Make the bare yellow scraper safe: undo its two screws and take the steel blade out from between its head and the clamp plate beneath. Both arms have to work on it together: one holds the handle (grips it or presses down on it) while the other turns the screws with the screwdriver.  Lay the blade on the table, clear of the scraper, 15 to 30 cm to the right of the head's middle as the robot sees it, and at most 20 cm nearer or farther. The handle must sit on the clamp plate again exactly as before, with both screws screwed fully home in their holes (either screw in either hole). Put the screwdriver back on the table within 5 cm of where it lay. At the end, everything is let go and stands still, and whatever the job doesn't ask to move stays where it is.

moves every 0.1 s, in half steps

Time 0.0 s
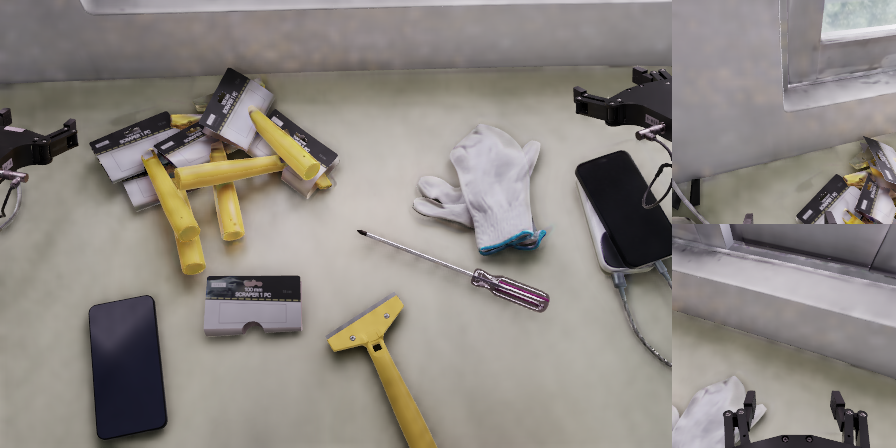C566 R579669374471558576594501535071e593657248 L416670362514557581598501482070e417654234

R480514453505482505479
R461530404509462507479
R464548380507458505487
R464548380507460505500
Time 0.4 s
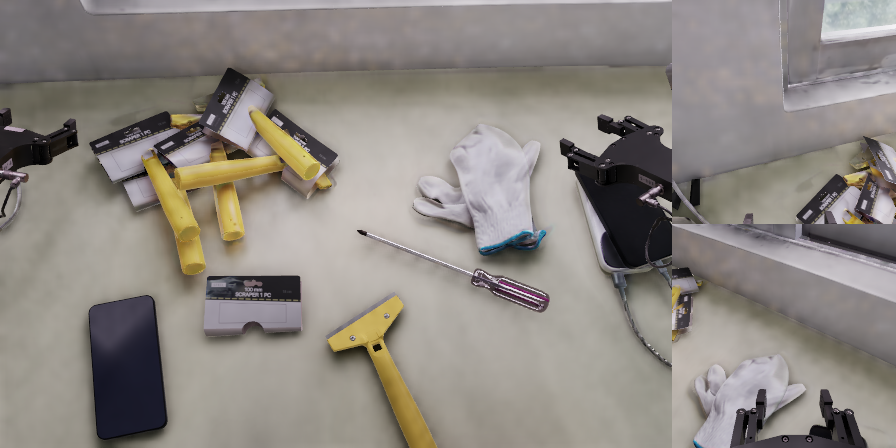C566 R570673356448550569581502559051e598657234 L416670362514557581598501482070e417654234

R462548380507460507500
R462546380507458507500
R464546380507458507500
R464546382507458507500
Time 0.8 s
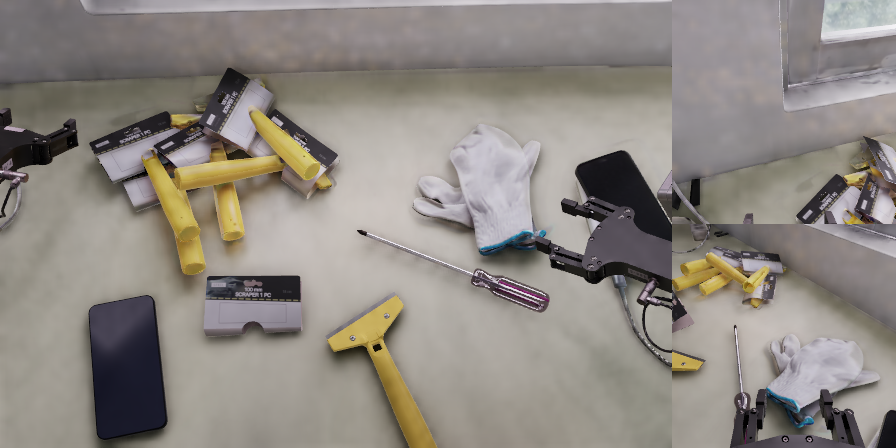C566 R560681332425541552557500582051e602655219 L416670362514557581598501482070e417654234

R476566398503460505500
R486586413502462502500e543472494
R494556453498480502500e538476501
R504526482496496497500
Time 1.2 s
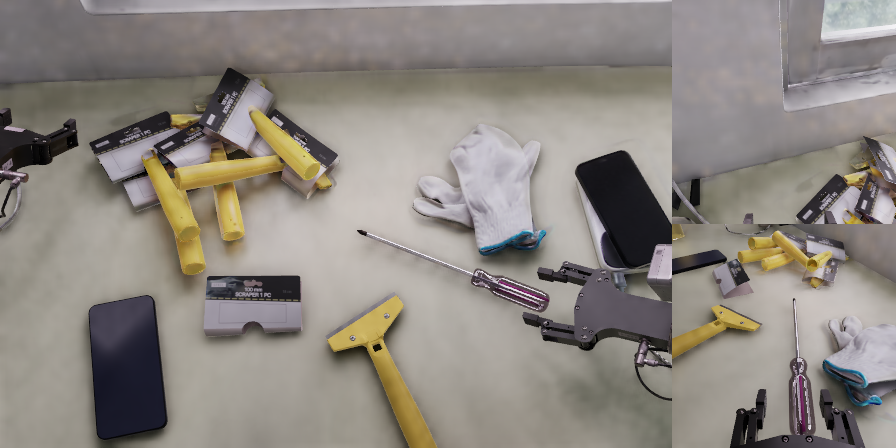C566 R557692318416539537540500592051e607651216 L416670362514557581598501482070e417654234

hold
hold
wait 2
R500506502
R497510506
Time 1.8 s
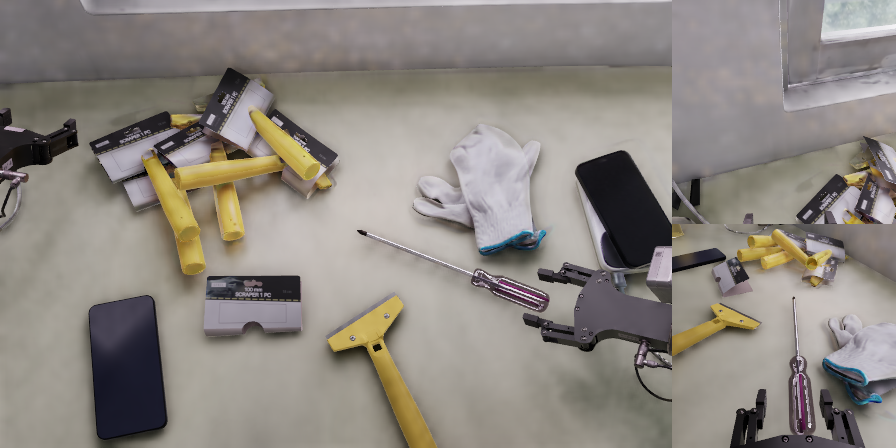C566 R558693318416539537540500592051e608651216 L416670362514557581598501482070e417654234

R497508506e524486513
R497508506e530480514
R502516502
R499512504
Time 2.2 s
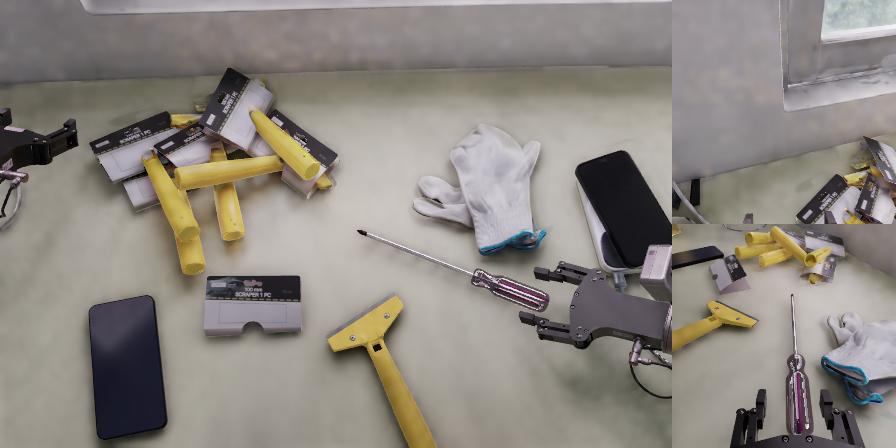C566 R557695319416539537540500592051e611649218 L416670362514557581598501482070e417654234

R499508506500498500500
R499512508e516490518
R499508506e518486515
R500510502
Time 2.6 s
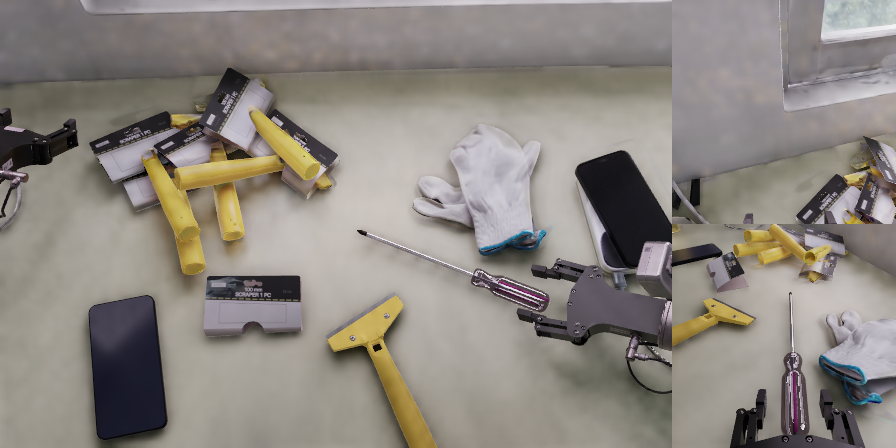C566 R557697320415539536539500592051e613648220 L416670362514557581598501482070e417654234

R497512504
R499510504
R497510504
R495512503e508494513
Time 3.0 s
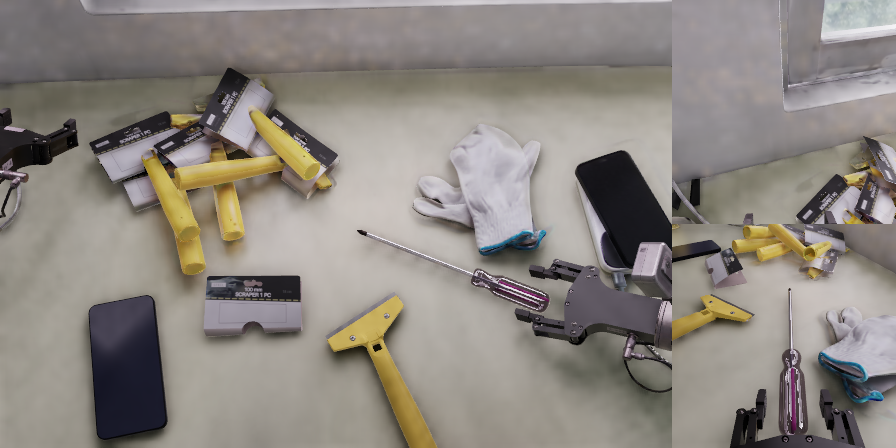C566 R556699321415539536539499592051e612648221 L416670362514557581598501482070e417654234

R495510503e513492512
R500512502
R500514502
R500510502
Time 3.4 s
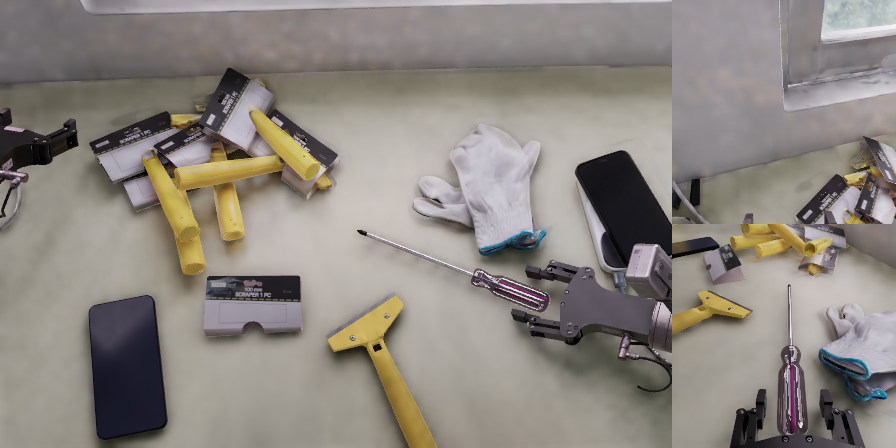C566 R556701322415539536539499592051e613647223 L416670362514557581598501482070e417654234

R496510501
R496512501
R496510501
R498510502e505496509
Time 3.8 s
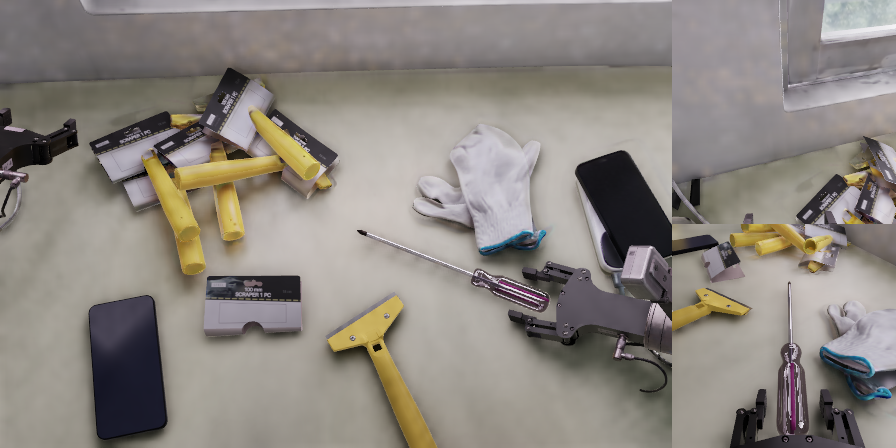C566 R556702322415539536539499592051e613648224 L416670362514557581598501482070e417654234

R498514502e505496511
R500500500500500500500
R500500500
hold
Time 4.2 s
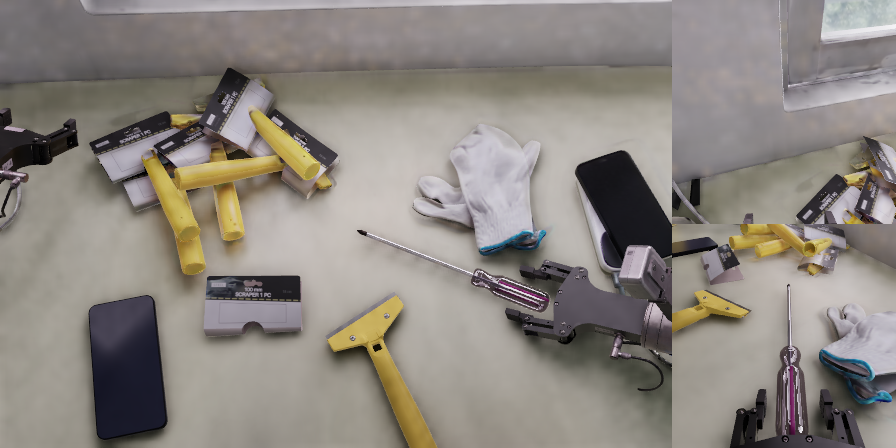C566 R555702322415538537539499592051e613647224 L416670362514557581598501482070e417654234

hold
hold
R502500500500500500460
R500500500500500500460
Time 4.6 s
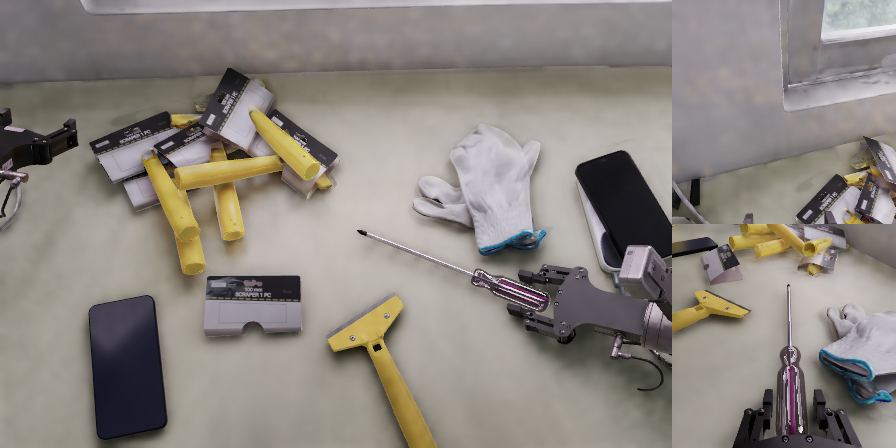C566 R555702322415538537539499592034e613647224 L416670362514557581598501482070e417654234

R500500500500500500462
R500500500500500500472
R500488500500500500472
R500476500500500500472
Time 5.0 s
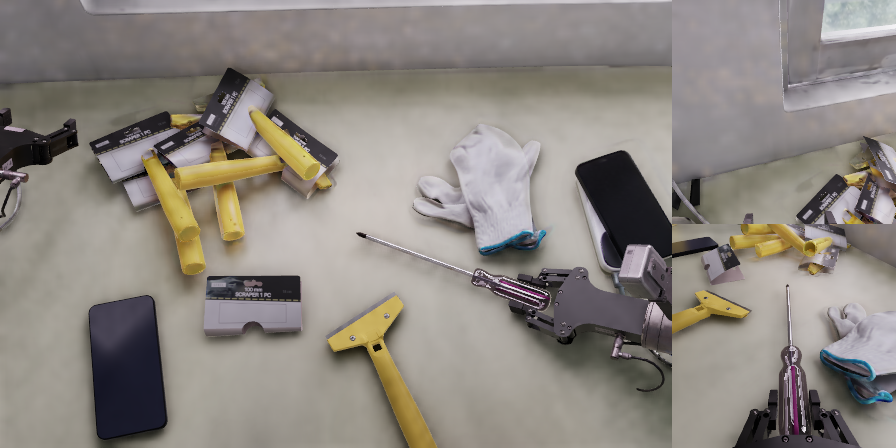C566 R555701322415538536539500592029e614647224 L416670362514557581598501482070e417654234

R485450506502504500490
R470434510502508500490
R431422515500502500490
R400420521
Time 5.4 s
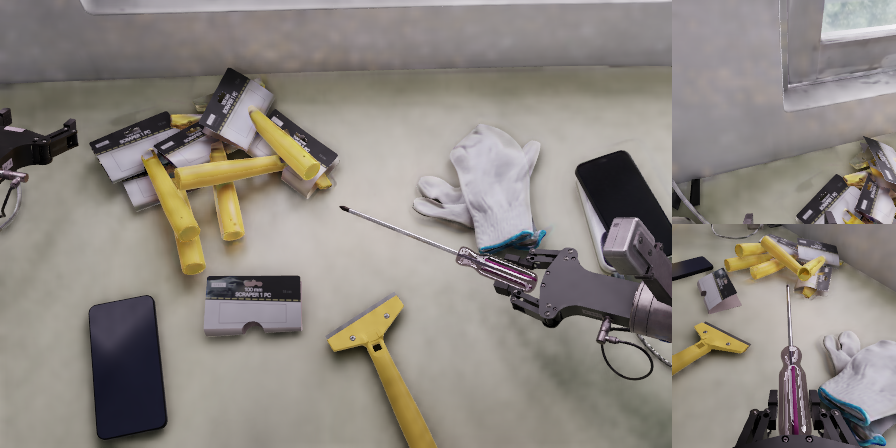C566 R546689325417540539543500590029e615646223 L416670362514557581598501482070e417654234

R385414527502496498490
R383414526501496496490
R398412522501492494490
R411414518501488492490
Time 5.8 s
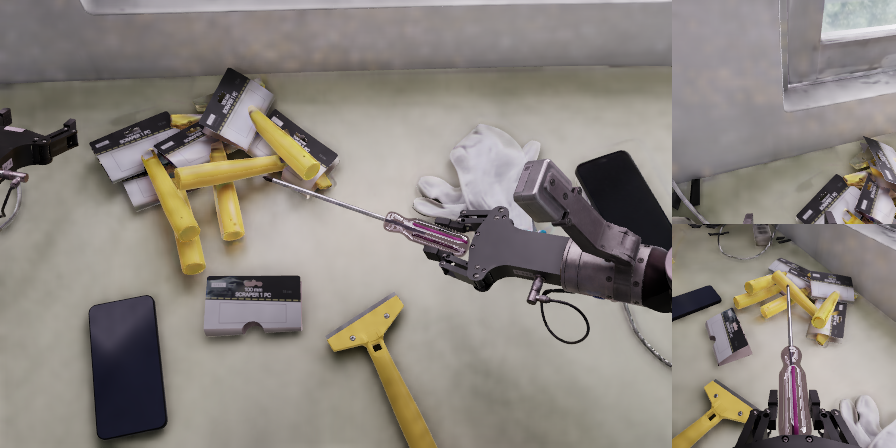C566 R525674330418546535540501592029e612648234 L416670362514557581598501482070e417654234

R436420513502482484490
R451420507503476480490
R471426502502470472490
R484430496501464466490
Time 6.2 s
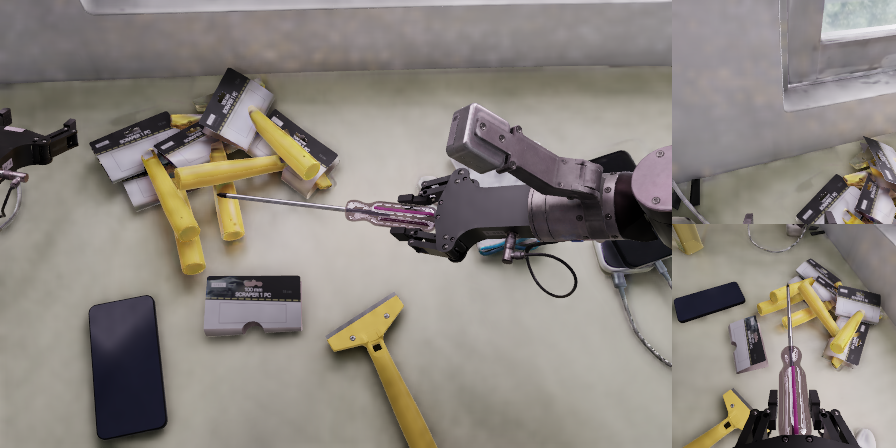C566 R517661329423561519521497598029e611642254 L416670362514557581598501482070e417654234

R493436495501458462490
R493440493502454458490
R488442496506454456490
R482442500510454459490e483346609
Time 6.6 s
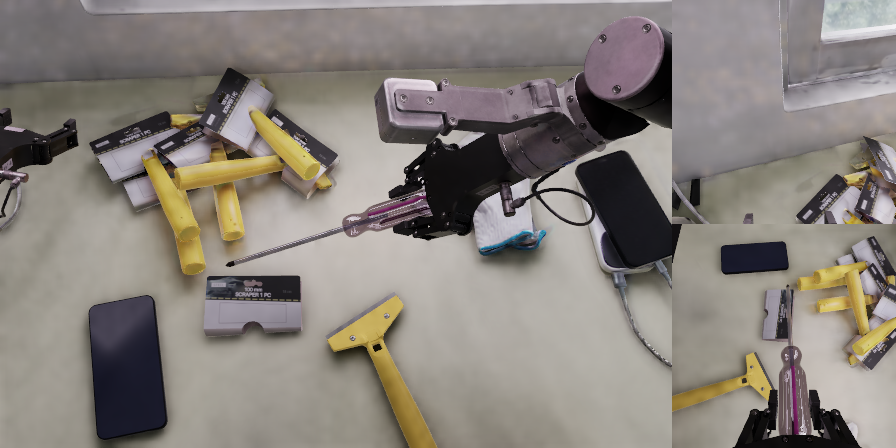C566 R515651325442581495487497599029e609621278 L416670362514557581598501482070e417654234

R478448501515454462490
R483452508522456461490
R480454501524454461490e443328551
R480456501527452463490e433338531
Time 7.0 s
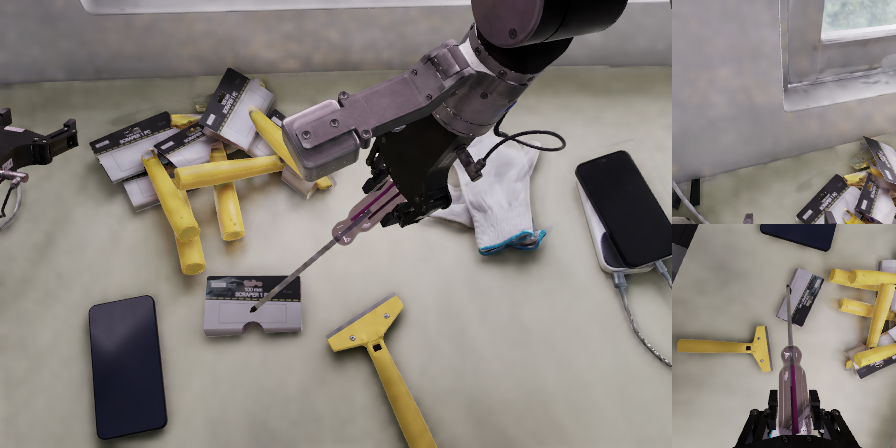C566 R510643324468594491453493588029e601589292 L416670362514557581598501482070e417654234

R482460500531452466490
R482464496533450468490
R480470481531450468490
R480474473531450468490e433404485
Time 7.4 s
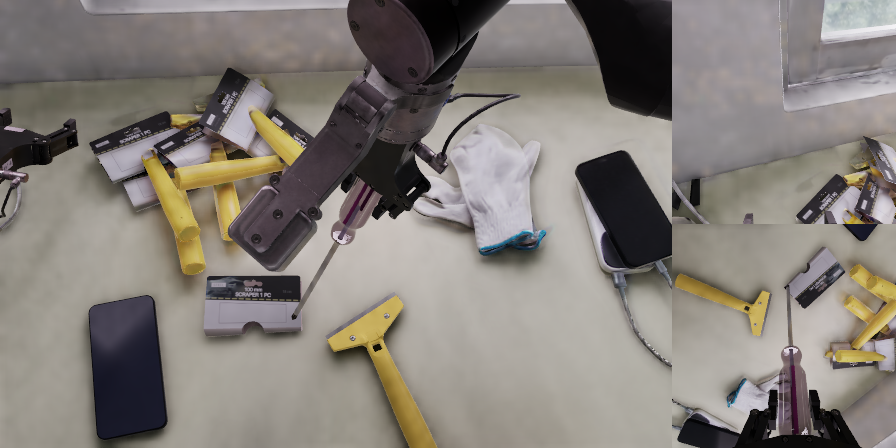C566 R506637322492599506423490563029e587567292 L416670362514557581598501482070e417654234

R479482461531450468490
R482486455530450470490
R484496443528448470490
R486502438529450468490e433426462
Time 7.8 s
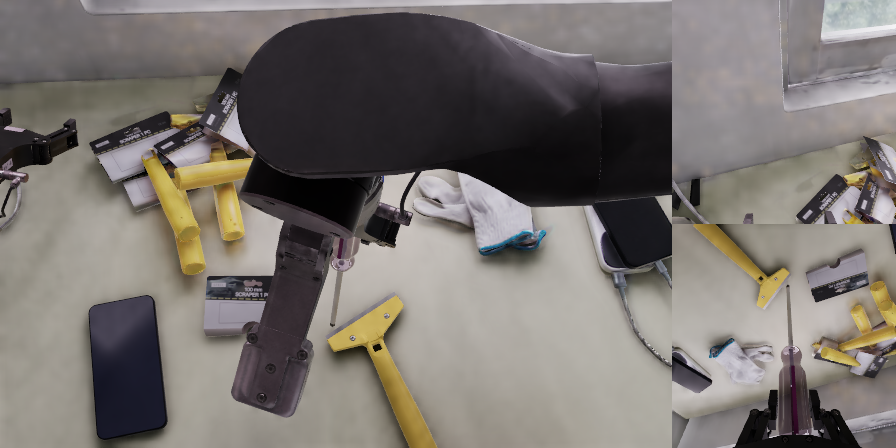C566 R502635313507596527405498530029e576554289 L416670362514557581598501482070e417654234

R493502461517470480490e454446469
R501498490507492493490
hold
hold
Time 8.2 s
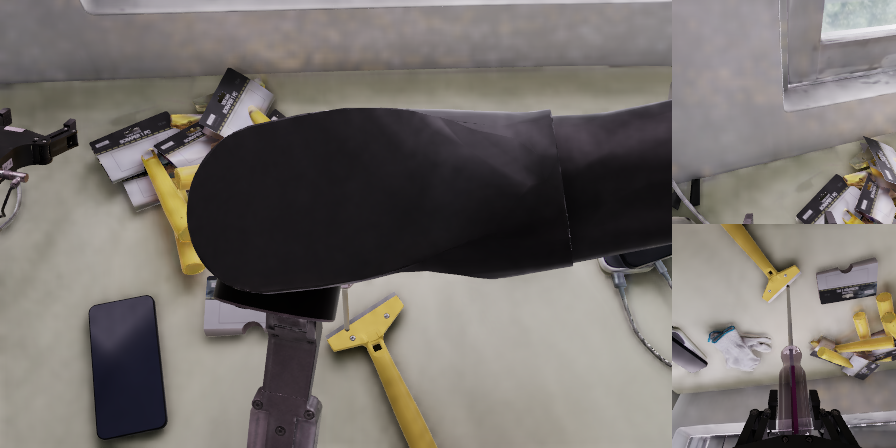C566 R502635310510594533403503522029e571548286 L416670362514557581598501482070e417654233

hold
hold
R500506500498492500490 L547506464490500483460
R502510500498486500490 L593512426480500467460
R506512503500486502490e506480483 L613514413479500461460
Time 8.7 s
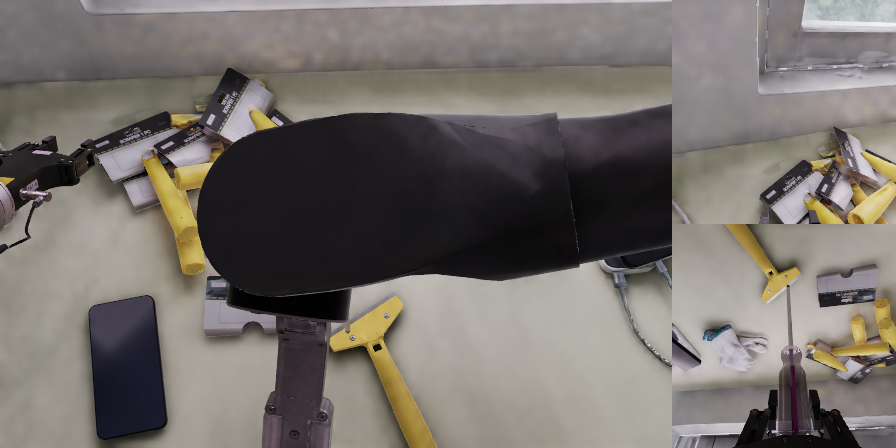C566 R502636309507594532401502515029e572548285 L429671352523562575597484483034e421657230

R504512503500484502490e505472476 L611514414479500461466
R507506507502486498490 L611516414477500461478
R506508503500486500490 L617524399471502462492e465486429
R506510503500484502490e506482483 L635528383468502455500e494498425
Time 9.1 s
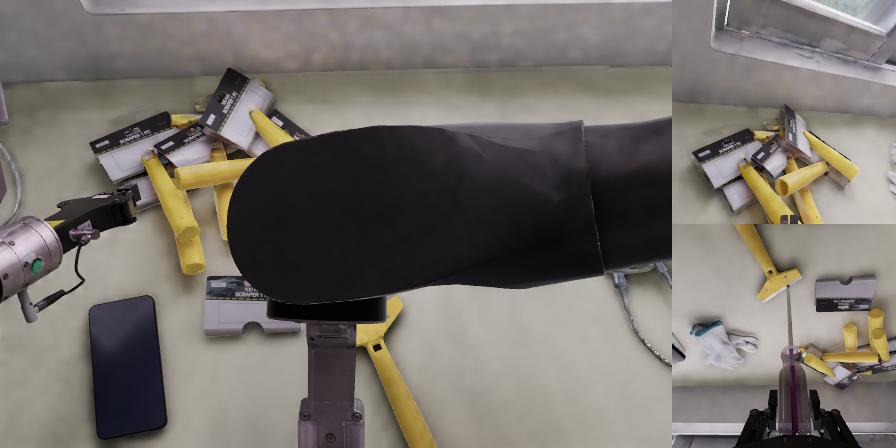C566 R502638310502594533400501504029e574545283 L448673339539563568590458487001e423659220

R506510503500484502490e503478478 L644528377466502451500e527510423
R507506505500486498490 L644528377466502451500e553516423
R504510503500486500490 L630524391472502456500
R504510503500486502490 L616518405475500460500
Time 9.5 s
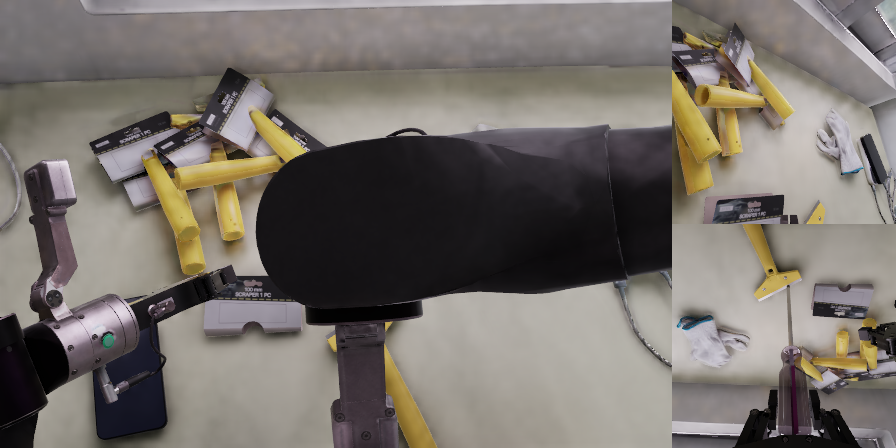C566 R503640310498594533400501492029e575543280 L475677316560559554571429498001e431661206

R506512501498486502490e509496495 L614516409475500460500e520490428
R504512503498486502490e509496495 L614516409477500461500e502478428
R505508505500486500490 L610522404475504462500
R504510503500484500490 L613524415477502462500
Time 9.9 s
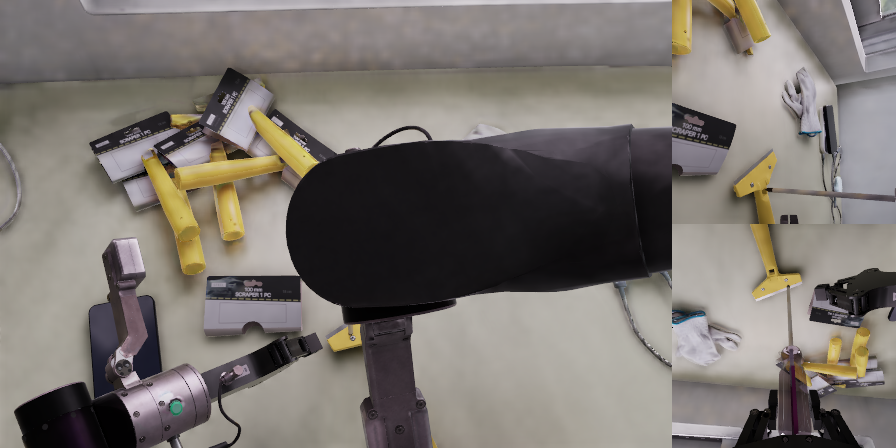C566 R503642311494595532402500481029e577543280 L498680299576548545548413511001e436658193

R504512503500484500490 L613526429478500467500e520484454
R506512503498486502490 L609552473485500478500e514504500
R506512503498486502490 L603578512493504493500
R504508501500492500490 L564546519
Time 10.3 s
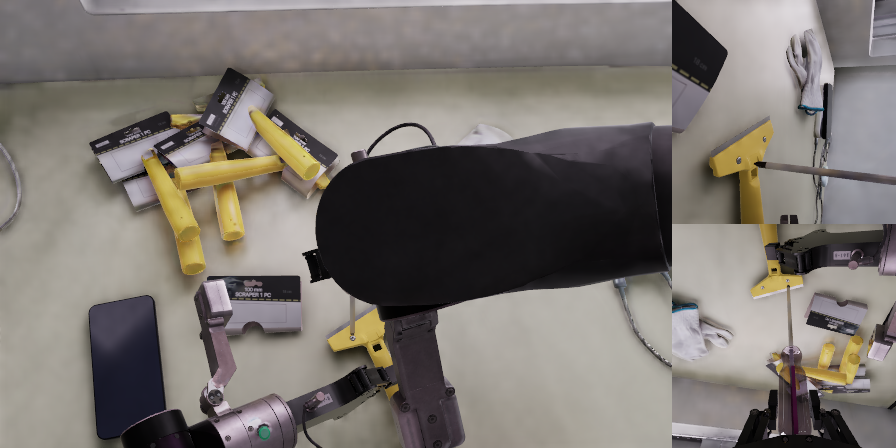C566 R504645311490595531404499470029e580544281 L519691295581542541537409519001e442659192

L523506507
hold
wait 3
R498500502 L506508499500498498500
R497502504 L510516497500496500500
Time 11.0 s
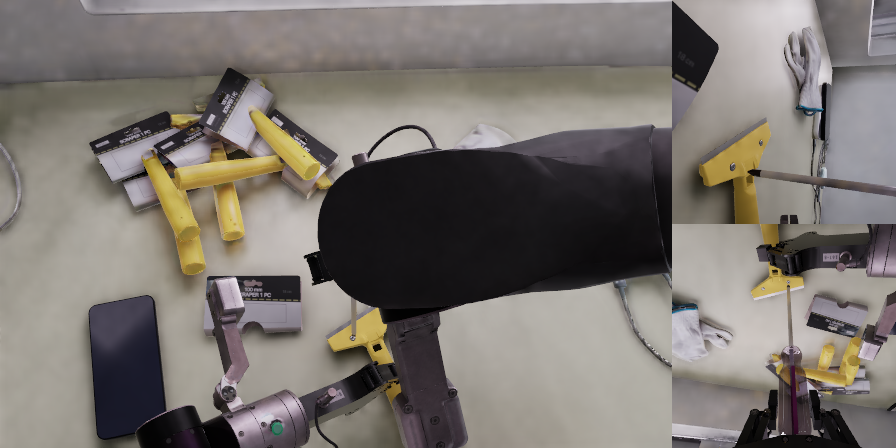C566 R504645311490595531405500470029e580544281 L521692296581541542536409518001e443660193

R497504504 L511522493
R498506502 L511520493
R500508500 L505522495
R500508500 L501518496
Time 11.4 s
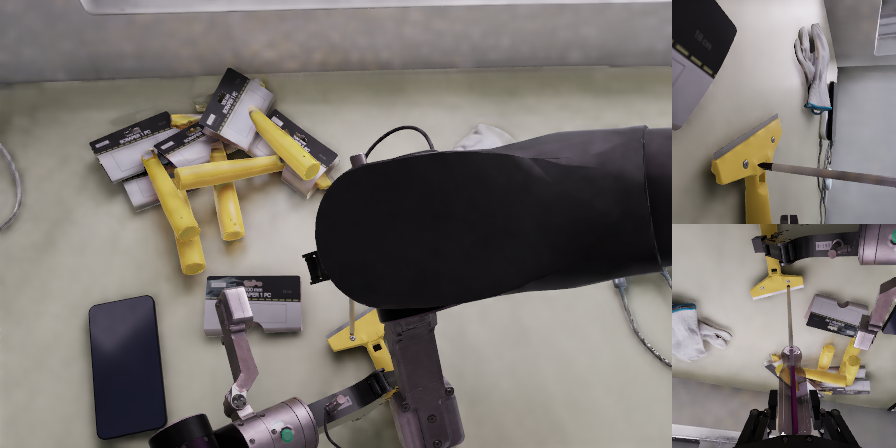C566 R504646312490595531405500470029e579545281 L522696295581541542536409519001e443660193

R500506500 L498516498
R500506500 L496516497
R500506500 L496516497
R500506500 L494520497
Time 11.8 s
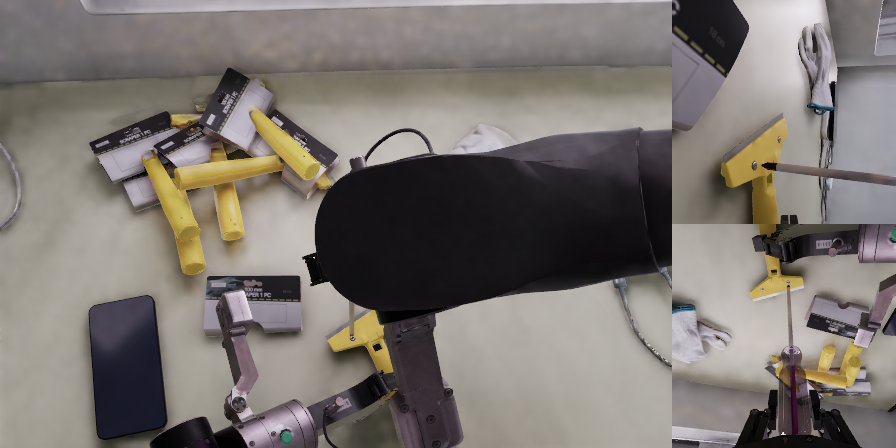C566 R504647312490595531405500470029e579545282 L522697295581539543535408518001e443660193

R500504500 L495520495500500502505
L493518495499498504505
L493518495497500504505
L493518493497500504505
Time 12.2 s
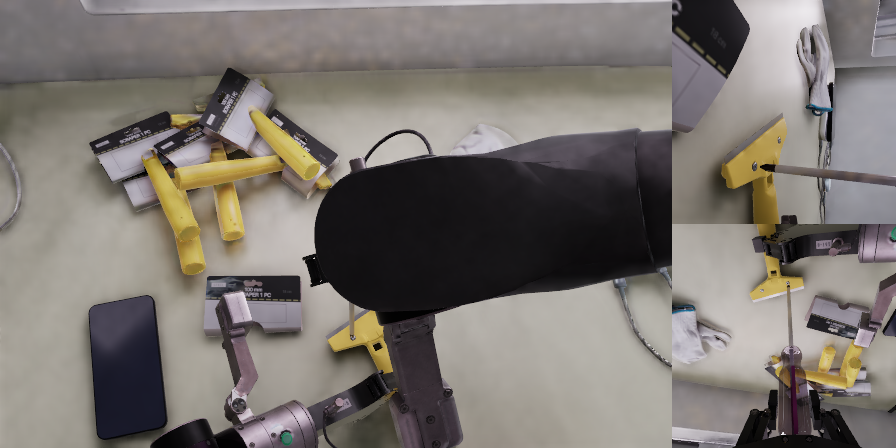C566 R504647312490595531405500470029e579545282 L522697295582538543534408518000e442660193

L493518493497500504505
L493518493497500504505
L493518493497500504505
L493518493495500505505
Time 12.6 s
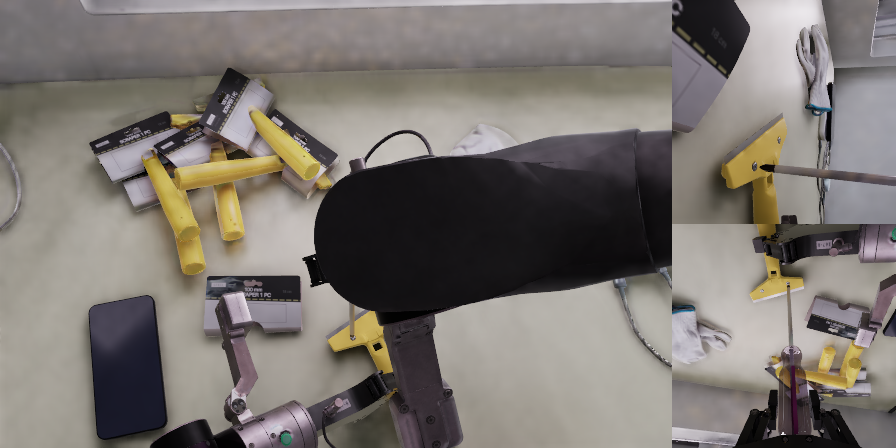C566 R504647312490595531405500470029e579545282 L522697295582538544534408518000e442660193

L493518493495500505505
L495518493497500504505
L495518493497500504505
L493518493497500504505
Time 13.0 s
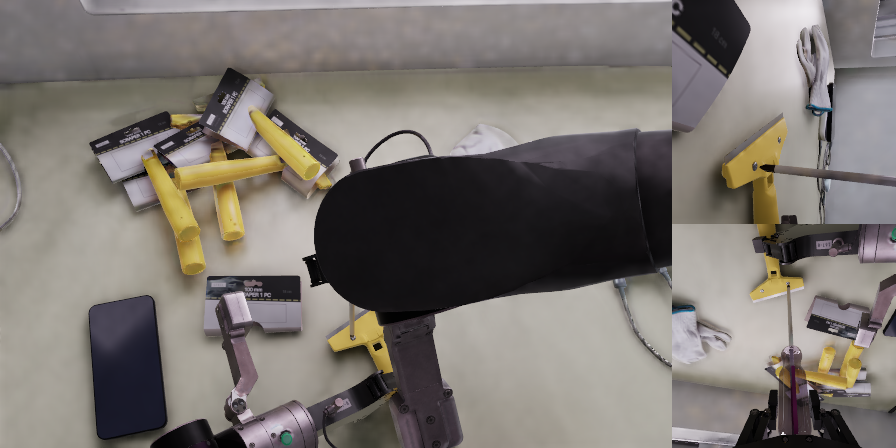C566 R504647312490595531405500470029e579545282 L522697295582538544534408518000e442660193

L493518493497500506505
R502502500 L493518493497500506505
R504502499 L493518493497500504505
R502504498 L493518493497500504505
L493518493497500504505
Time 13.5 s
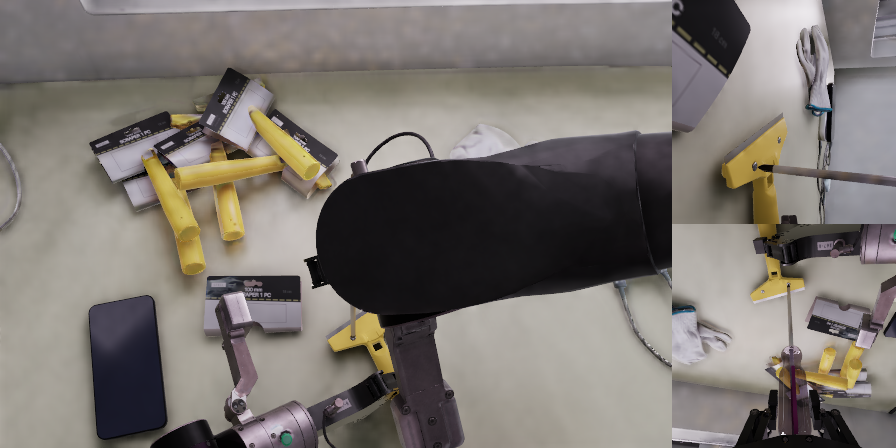C566 R504648312490595531405500470029e579546282 L522697295581538544534408517000e442660193

R502502500 L493518493495500505505
R500502500 L493518493495502505505
L495518493497502504505
R500502500 L493518495497500504505
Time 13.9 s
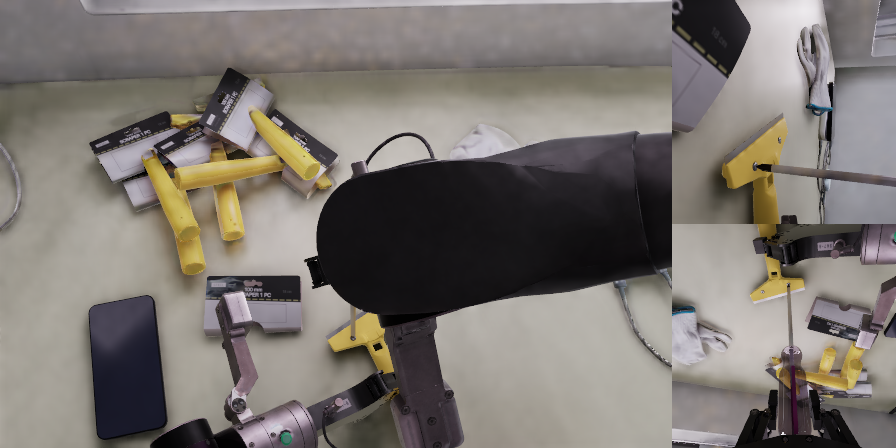C566 R504648312490595531405500470029e579546282 L522697295582538543534408518000e442660193

L493518495497500506505
L493518495497500506505
R500502500 L493518495497500504505
R500504500 L493518495497500504505
